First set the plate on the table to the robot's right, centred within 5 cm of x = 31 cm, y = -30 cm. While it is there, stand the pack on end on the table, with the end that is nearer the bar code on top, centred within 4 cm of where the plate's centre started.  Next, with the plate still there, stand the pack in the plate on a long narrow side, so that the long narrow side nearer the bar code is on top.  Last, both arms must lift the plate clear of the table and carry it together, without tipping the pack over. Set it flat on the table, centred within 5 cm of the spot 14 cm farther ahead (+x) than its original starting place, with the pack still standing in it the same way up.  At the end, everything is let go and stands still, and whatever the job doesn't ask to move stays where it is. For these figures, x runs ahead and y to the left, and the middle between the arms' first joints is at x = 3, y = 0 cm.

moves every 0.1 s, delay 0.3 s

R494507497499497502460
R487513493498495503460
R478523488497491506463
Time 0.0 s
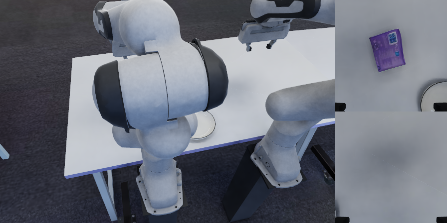C548 R600639463501600495598500522079e625564350 L478637436500600497598500522079e502565322

R470532484496488508484
R468537483495487509505
R467539482495486509500
R467540482495486510500
R467540482495485510500
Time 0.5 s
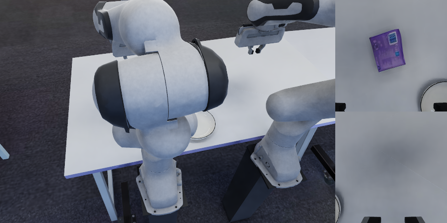C548 R594643460497600492595505530021e626563351 L478637436500600497598500522079e502565322

R476531486496489508500
R476531487496489508500
R474531486496489509500
R470535484495487510500
R476530487496490508500
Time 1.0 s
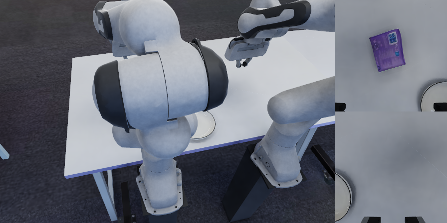C548 R583655454490598485588516544022e628561357 L478637436500600497598500522079e502565322

R476531486496489508500
R474533486496489508500
R470536484495487509500
R477530487496490507500
R477532487496489507500
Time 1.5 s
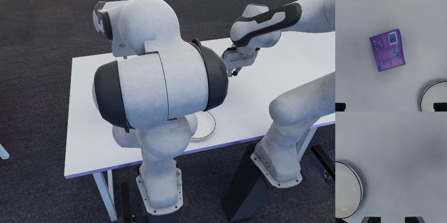C548 R573665449483596479580526555022e628559365 L478637436500600497598500522079e502565322

R475533486496489508500
R471537484495487509500
R478531487496490507500
R479531489496490506500
R480528491496491506500
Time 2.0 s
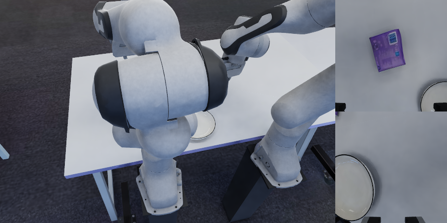C548 R563675443478593471568536564022e625557375 L478637436500600497598500522079e502565322

R479525493497491506500
R480523494497492505500
R483521496498493504500
R488516499498495503500
R490514499499496503500
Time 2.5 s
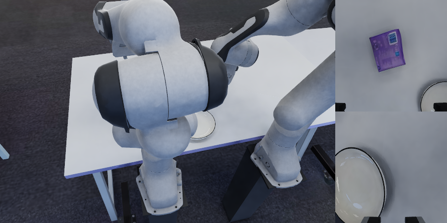C548 R556684438475590464557544569022e618556385 L478637436500600497598500522079e502565322

R491512500499497503500
R491512499499497503500
R491512499499497503500
R491512498499497503500
R491512498500497502500
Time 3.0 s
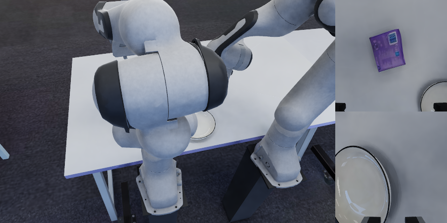C548 R552688436474588460552548571022e612556391 L478637436500600497598500522079e502565322

R493510499500497502500
R494508500
R496506501
R497505501
R497504501
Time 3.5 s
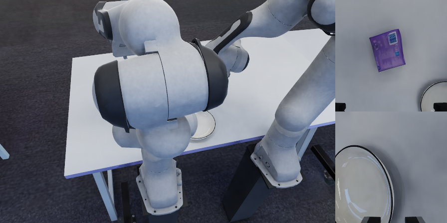C548 R550690435473587458548550572022e610557393 L478637436500600497598500522079e502565322

R497504501
R497504501
R497504501
R498505500
R498504500
R499504500
R499502501
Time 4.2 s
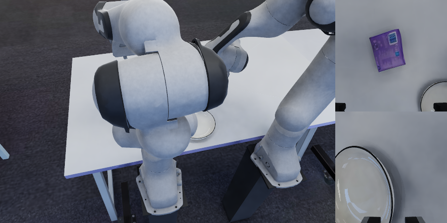C548 R549691435473587458547550573022e609557394 L478637436500600497598500522079e502565322

hold
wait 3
R498507497
R495513494
R493519490
R493522489
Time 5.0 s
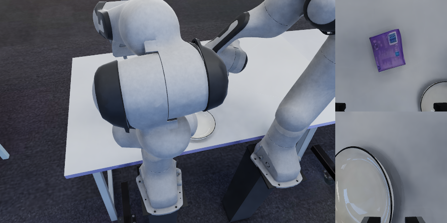C548 R549692435473587458547550573022e607557395 L478637436500600497598500522079e502565322

R494519490
R495517491
R495513493
R495511494
R495508496
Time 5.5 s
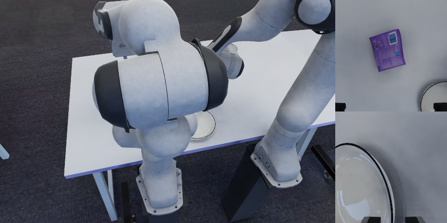C548 R547697432472586458547550572022e603559398 L478637436500600497598500522079e502565322

R495508496
R495508496
R495508495
R495508495
R496506496
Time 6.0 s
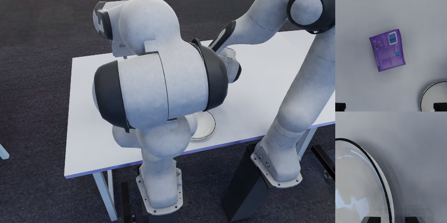C548 R546701430473586458547550572022e599560400 L478637436500600497598500522079e502565322

R497503497
R497501498
R497500499
R497500499
R498500499
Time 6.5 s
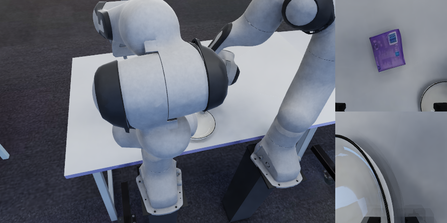C548 R546704429473587458547550573022e597561402 L478637436500600497598500522079e502565322

R498500498
R498500498
R498500498
R498500498
R498500498
R498500499
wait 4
R501499501500501500478
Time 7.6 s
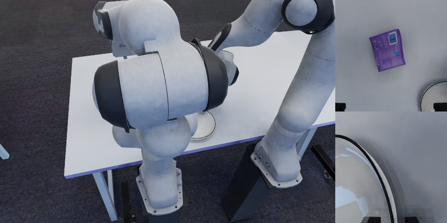C548 R545704429473587458547550573022e596561402 L478637436500600497598500522079e502565322

R501499501500501500478
R501499501500501500491
R501499500500500500495
R501499500500500500495
R501499500500500500495
R501489500
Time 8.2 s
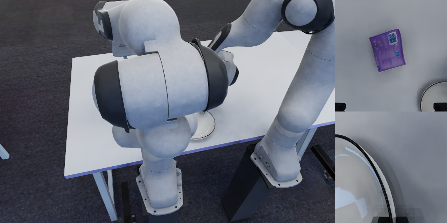C548 R545704429473587458547550573005e597561401 L478637436500600497598500522079e502565322

R501479500
R512472507
R523466512
R524469509
R533475511
R539482511
R545486514
R537488510
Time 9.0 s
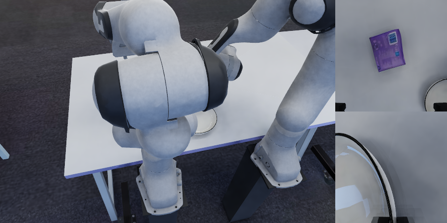C548 R548699434473587460546548574006e601559400 L478637436500600497598500522079e502565322

R538489511
R539489512
R543489514
R536489510
R536489511 L500504500500501501484
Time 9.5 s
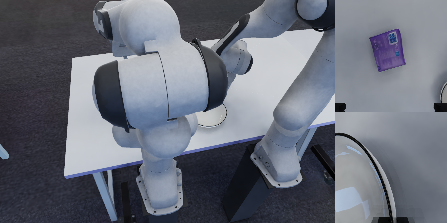C548 R561697442473588460548548573006e607558399 L478637436500600497598500522079e502565322

R537489512 L500508499499501501484
R541489516 L500511499499502502500
R533488513 L500512499499502502506
R534489515 L500516499499503503500
R535490516498499501495 L499519500499504504500
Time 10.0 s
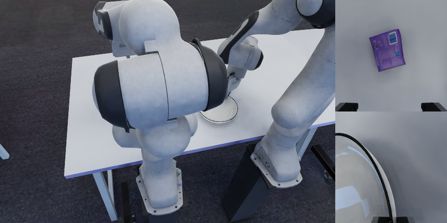C548 R574698448474588460549548573006e610558401 L478637436500600497598500522059e502565322

R540491519497498501495 L499523499499505505500
R533492515497498501495 L499520499499505504500
R535494516497498501495 L499523499499506504500
R537495518497498500495 L499526499499507505500
R541496520497498500495 L499530499499507506500
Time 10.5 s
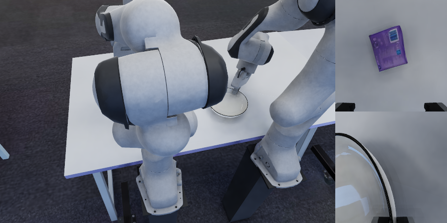C548 R587696456472588461548548573006e613558402 L478642436498600495598503520062e502564323

R535496516497498500495 L500526499499506505500
R536496517497498500495 L500527498498507505500
R538496517496497500495 L499528498498507505500
R542496520496497500495 L499532498498508506500
R535496516497498500495 L499527499499507505500
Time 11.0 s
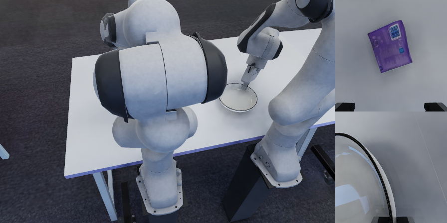C548 R600696463472588461549548573006e615559406 L478649435493600493599508515062e502563326

R537497517497498499495 L500530499498507505500
R539497517496498499495 L500532499498508506500
R539497518496497499495 L499533498498508506500
R536500516496498500495 L499537498498508507500
R530502512496498500495 L499537497498508507500
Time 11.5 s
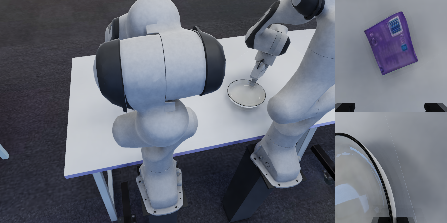C548 R612696471472588461549548573006e616561412 L478658435488599491599513508062e502561330

R523503507496498500495 L499534498498506506500
R515506503496497500495 L498531498498505505500
R510506501497498500495 L497526498498504505500
R507506499497498500495 L497522499499503504500
R505505499 L498519499500503504500
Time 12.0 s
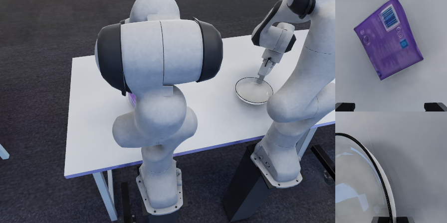C548 R622698477472588461548548573006e616564419 L478669434480597489598520498062e501559337

R504505500 L498516499500502504500
R503505500 L498515498500502503500
R503506500 L498514498500502503500
R502506500 L498514498500502503500
R502505500 L498513499
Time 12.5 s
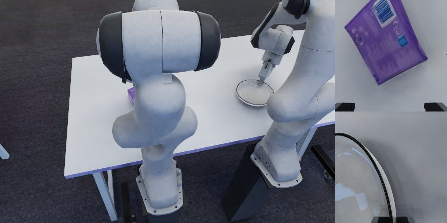C548 R624701477474587458547549573006e615566423 L478676434476596488597523494062e501557343

R502502501 L498510499
L498507499
L498505499
R502499500 L498504499
R502499500 L498504499
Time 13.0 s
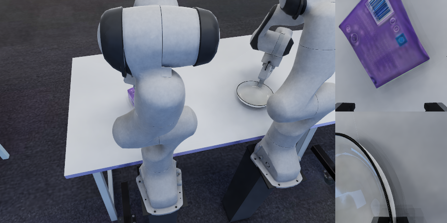C548 R624704477473587458547550573005e614567425 L478679434475596487597524491062e501557346

L498504499
L498504499
L499503499
L499502499
hold
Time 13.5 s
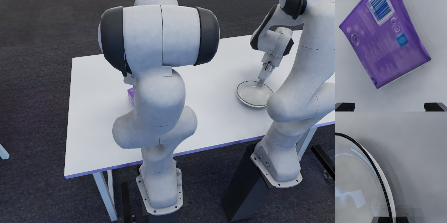C548 R624704477473587458547550573005e614567425 L478679434474596488596525491062e501557347

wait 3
R500499500500500500517 L501508502
R500499500500500500517 L501515504
R502491503500500500515 L501524506
R503482505 L501532508
R504469508 L501531508
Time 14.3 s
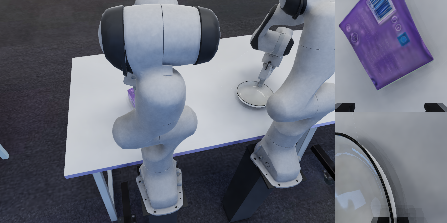C548 R625704477473587458547550573015e614567425 L477680434473596489596526492062e501557349

R504457509 L501529507
R504459507 L500520507
R489465499503501498500 L499516508
R474473491506501497500 L498513509
R465480485506501496500 L498512509
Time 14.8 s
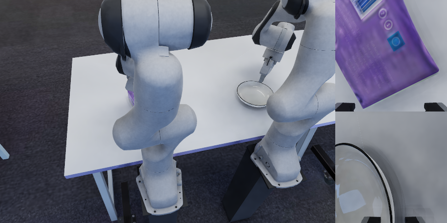C548 R625697481472587458545550574022e615566423 L478690434473596489596526491062e498556360

R461486481507500496500 L498514508
R463491480507500495500 L498517508
R467494479507501496500 L500514508499496500500
R470496480507501496500 L502512507499493499500
R471496481507501496500 L506511508498486498500
